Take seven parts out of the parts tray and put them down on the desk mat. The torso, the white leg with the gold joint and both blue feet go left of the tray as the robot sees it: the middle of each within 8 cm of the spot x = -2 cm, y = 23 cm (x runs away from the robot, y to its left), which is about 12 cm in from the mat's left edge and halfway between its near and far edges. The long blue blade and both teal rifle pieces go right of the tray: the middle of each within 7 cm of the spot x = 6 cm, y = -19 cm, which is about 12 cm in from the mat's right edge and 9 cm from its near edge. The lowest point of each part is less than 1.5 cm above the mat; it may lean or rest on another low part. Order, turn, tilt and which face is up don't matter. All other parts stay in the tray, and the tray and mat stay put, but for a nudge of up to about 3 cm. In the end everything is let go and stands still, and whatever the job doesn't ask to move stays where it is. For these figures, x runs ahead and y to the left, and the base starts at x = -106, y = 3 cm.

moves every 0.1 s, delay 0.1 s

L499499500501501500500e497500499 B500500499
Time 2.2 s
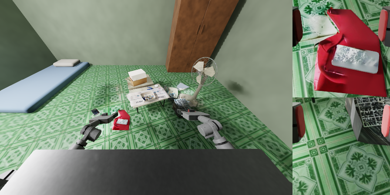C545 R607694388503568573600498498106e612635241 L394711392498568573600501502106e390636241 E500545

R500497502 L493495502503503502500e486499495
R500497502 L491491503505506504500e473496491
R500498501 L492488501506510505500e461493487
R500498501 L497487497507514506500e452488484
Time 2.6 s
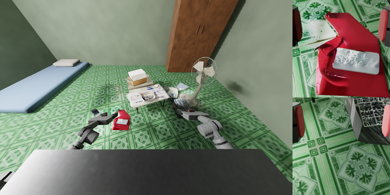C545 R607694388503568573600498498106e612635241 L393709391501565576600503496106e383635238 E500545

R500498502 L506486490507517505500e446481483
R500499502 L516487482507520504500e442475484
L527491471505522503500e442468486
L536492461503523501500e445463491
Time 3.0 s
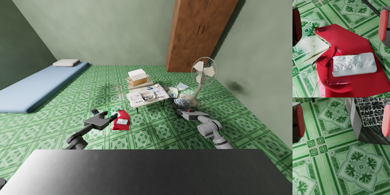C545 R607694388503568573600498498106e612635241 L398704385518557580595511470106e361626231 E500545

R500498501 L538496451500523499500e448458496
R500498501 L541498441498523498500e454457501
L539498438497521497500e461458504
L535498440496519496500e469462508
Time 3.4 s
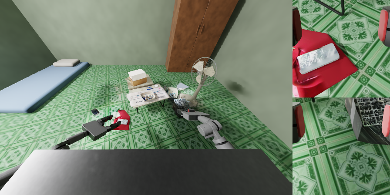C545 R607694388503568573600498498106e612635241 L416702363545557569580507441106e340610230 E500545

L527498447495516497500e476467511
L518497460496511497500e483475509
L509498477498506498500e492486505
L502499492e497494502
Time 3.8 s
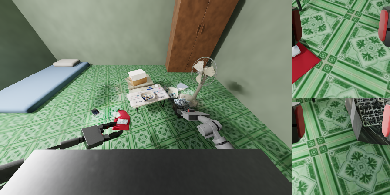C545 R607694388503568573600498498106e612635241 L427702342561558554567499425106e331598232 E500545

hold
L499498503
L498499503
L498499502
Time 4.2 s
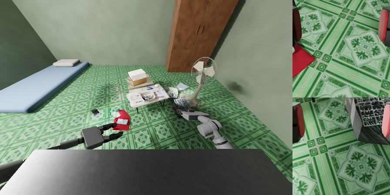C545 R607694388503568573600498498106e612635241 L428702340562558553566498425106e330597233 E500545

L498498502
L498498503
L498499503
L498499503
L498499503
L499498503
L499498503
L499499502
L498499502
L498499501
L499500501
L499499502
L499499502
L499499502
L499500502
L498499502
L499499502
B505499498
L499499501 B510498497
L498499501 B515497496
L498499502 B518496496
L499499502 B520495496
L499499502 B520494495
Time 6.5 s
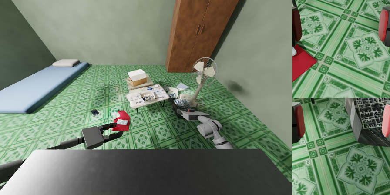C545 R605696393503568573600498498106e611637245 L426704344562558553566498425106e329599236 E500545

L499499502 B520494495
B520494495
L499500501 B520494495
B520495495
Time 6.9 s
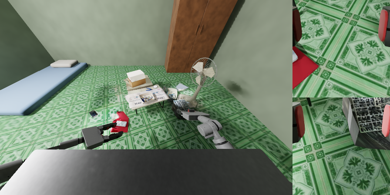C545 R603691389503568573600498498106e609632242 L424698340562558553566498425106e327594233 E500545

L498499502 B520495495
L498499502 B520495495
L499499502 B520494495
B520494495
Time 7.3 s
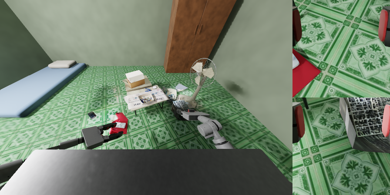C545 R608693389503568573600498498106e614634242 L429700341562558553566498425106e332595233 E500545

B520494495
L499499502 B520494495
L498500501 B520494495
B520495495
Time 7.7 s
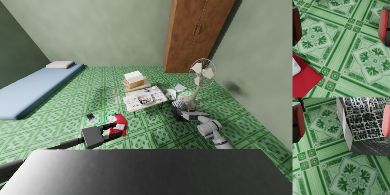C545 R604693388503568573600498497106e608634241 L424701342562558552565498424106e326596235 E500545

B521495495
B521495494
B521494495
B520494495
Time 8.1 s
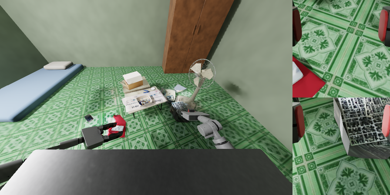C544 R606692391502568573600498499106e613633244 L428699342561558554567498425106e331595233 E500545

B520494495
B520494495
B520495495
B520495495
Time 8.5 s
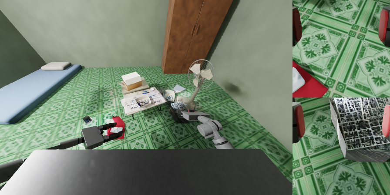C545 R606692386502568573600498499106e614633239 L428699336561558554567499426106e332595227 E500545

B520495494
B520494494
B520494495
B520494495
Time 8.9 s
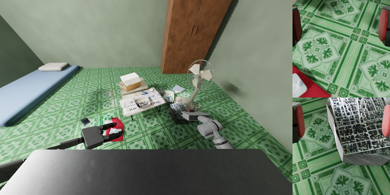C545 R607693388503568573600498498106e613634241 L428700340562558553566499425106e331596232 E500545

B520494495
B520495495
B520495495
B520495495
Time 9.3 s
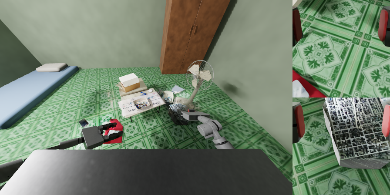C544 R608690392502568573600498499106e615631245 L430697343561558554567499425106e333593235 E500545

B521494495
B521494495
B521494495
B520494495
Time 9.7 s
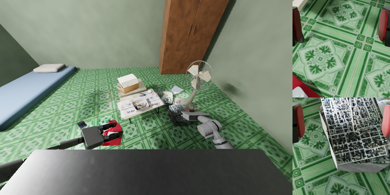C545 R603693390503568573600498498106e609634243 L424700342562558553566499425106e327596235 E500545

B520495495
B520495495
B520495495
B520495495
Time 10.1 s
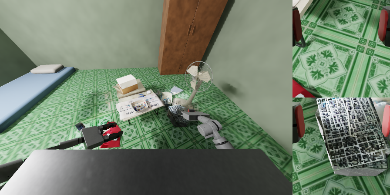C545 R610692389502568573600498499106e618633242 L432700339561558554567499426106e336595230 E500545

B520494495
B520494495
B520494495
B520494494
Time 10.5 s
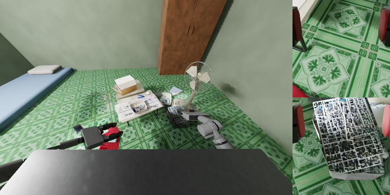C544 R605687390502568573600498499106e612628243 L427695341561558554567499425106e330590232 E500545

B520495494
B521495495
B521495495
B521495495
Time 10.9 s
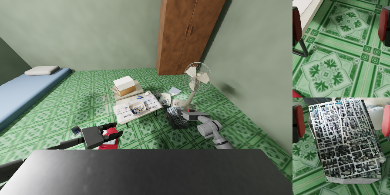C544 R603691392501568573600498500106e612632245 L425699341561558554567499426106e330594231 E500545

B520494495
B520494495
B520494495
B520495495
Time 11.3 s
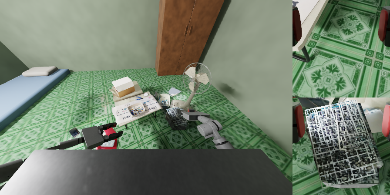C544 R597692393502568573600498499106e605633246 L418700343561558554567499426106e323595233 E500545

B520495495
B520495495
B520495495
B520494495
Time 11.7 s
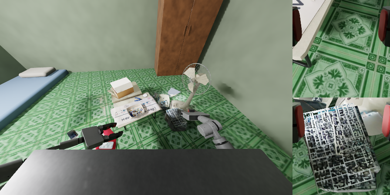C544 R607691392503568573600498498106e612632245 L428699345562558553566499425106e330594237 E500545

B520494494
B521494495
B521495495
B521495495
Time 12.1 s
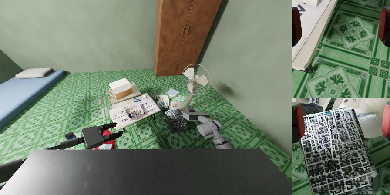C546 R604696384504568573600498497106e608637237 L425703339563558552565499424106e326599233 E500545

B520495495
B520495495
B520494495
B520494495
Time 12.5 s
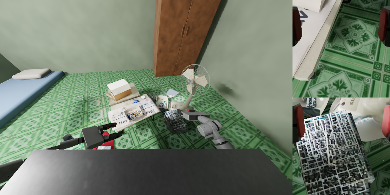C545 R605693391502568573600498498106e611634243 L426700342562558554566499425106e329596234 E500545

B520494494
B520495495
B520495495
B520495495
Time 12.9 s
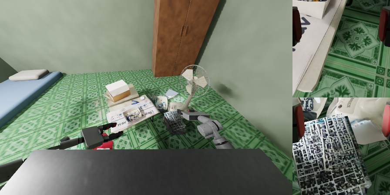C544 R607693390503568573600498498106e612634242 L428700343562558553566499425106e330596235 E500545

B521495495
B521495495
B521494494
B520494494
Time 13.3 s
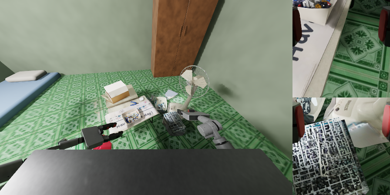C546 R607696387504568573600498497106e611637240 L427704342563558552565499424106e328599235 E500545

B520494495
B520495495
B520495495
B520495495
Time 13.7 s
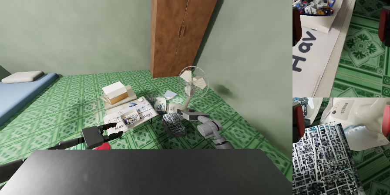C545 R606693391503568573600498498106e611634244 L427700344562558553566499425106e329596236 E500545

B521495495
B521495495
B521495495
B520494495
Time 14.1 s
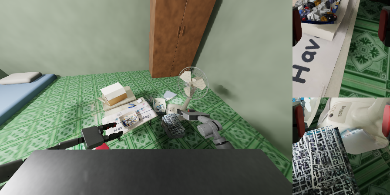C545 R606694388504568573600498497106e610635241 L427701343563558552565499424106e328597236 E500545

B520494495
B520494495
B520495495
B520495495
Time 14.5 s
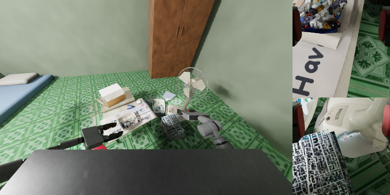C545 R605693395500568573600498501106e616634247 L428700341560558555568499427106e334596230 E500545

B520495495
B520495494
B521495495
B521495495
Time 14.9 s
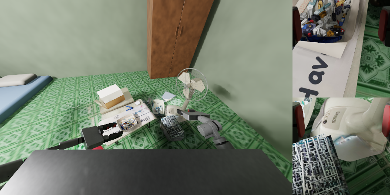C545 R606694389502568573600498499106e612635241 L427701339561558554567499425106e330596231 E500545

B521495495
B520494495
B520494495
B520494495
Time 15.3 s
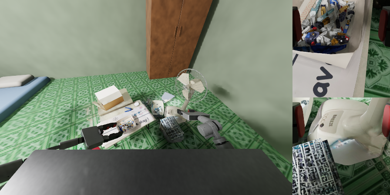C545 R603695391502568573600498499106e610636244 L425702343562558554566499425106e328598234 E500545

B520495494
B520495495
B521495495
B521495495
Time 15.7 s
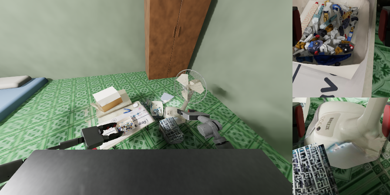C545 R606693388503568573600498497106e612634240 L427700341562558553566499425106e329595233 E500545

B521495495
B520495495
B520495495
B520495495
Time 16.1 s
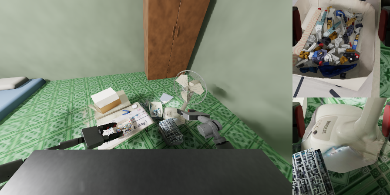C544 R606693392503568573600498498106e612634244 L427701344562558553566499425106e330596236 E500545

B520495495
B520495495
B520494495
B520494494
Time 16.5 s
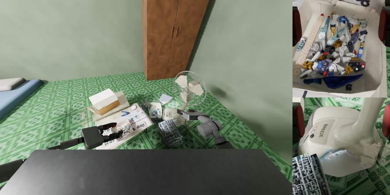C545 R606694390502568573600498499106e613635243 L428702341561558554567499425106e331597232 E500545

B521494495
B521495495
B521495495
B521495495
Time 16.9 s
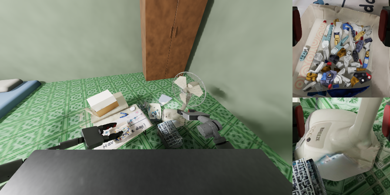C545 R606695389503568573600498498106e612635242 L427702341562558553566499425106e330597232 E500545

B520495495
B520495495
B520495495
B520495495
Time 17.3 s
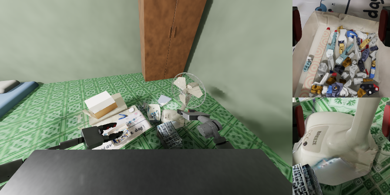C544 R605689390503568573600498498106e610630243 L426697343562558553566499425106e328592235 E500545

B516496496
B511497497
B506498498
hold
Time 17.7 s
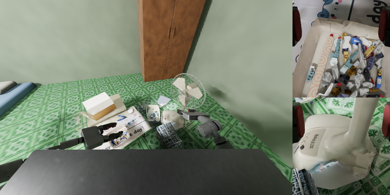C545 R605694390503568573600498498106e611635243 L426701342562558553566499425106e329597234 E500545

hold
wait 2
L504504501500500500495
L507509502500500500495
L508510503500499500495
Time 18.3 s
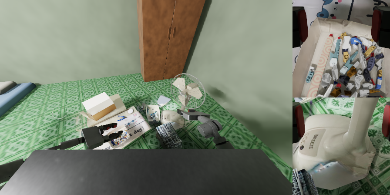C545 R605694390503568573600498498106e611635243 L427703342562558553566498425099e330598234 E500545

L509509503501499500495
L509510502500500500495
L508511502500500500495
L508510503500499500495
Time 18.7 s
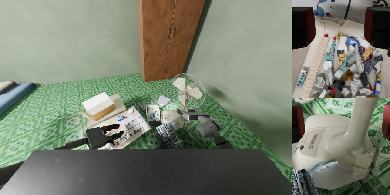C545 R605694390503568573600498498106e611635243 L431707343562558554566498425081e333603235 E500545

L509510503500499500495
L509510503500500500495
L508510503500500500495
L504509502501499500495
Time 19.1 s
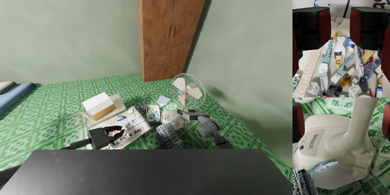C545 R605694390503568573600498498106e611635243 L435711344561558554567498426053e336608235 E500545

L501509500501499500495
L501509500
L501509500500501500495
L501509500500501500495
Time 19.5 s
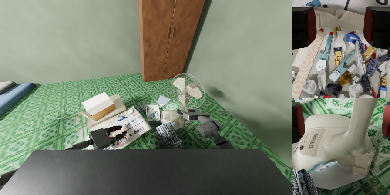C545 R605694390503568573600498498106e611635243 L435716344560558555568499426066e339612234 E500545

L500509500500500500495
L500509500500500500495
L501509500500500500495
L501508501500500500495
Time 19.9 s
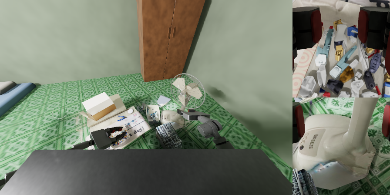C545 R605694390503568573600498498106e611635243 L435720344561558555567499426040e341613235 E500545

L500508501
L500508500500500500495
L501507500500500500495
L500508500500500500495
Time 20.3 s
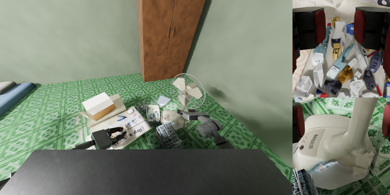C545 R605694390503568573600498498106e611635243 L436722345561557555567499426042e343615236 E500545

L499509501500500501495
L499507499
L497507498
L497506498501500501495
